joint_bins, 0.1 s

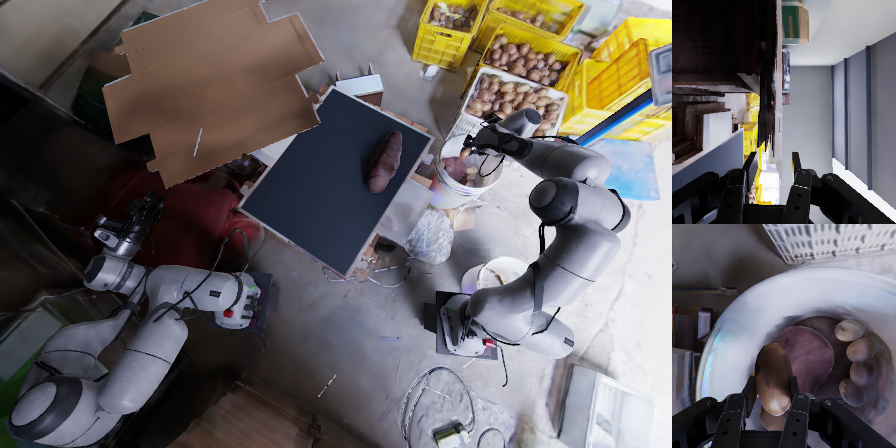R joints -21 52 17 -89 0 148 10, 741 -507 360, 19 19 -96, -36 -90 -25, 37. L joints -5 -62 97 -158 -35 131 40, 299 724 623, 94 -35 3, -3 0 100, 40. Camera 24 10 1466, 26 6 -96, 10 -99 -4

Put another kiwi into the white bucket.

121 115 131 110 131 130 123 108 128 128 128 128 128 128 128 115
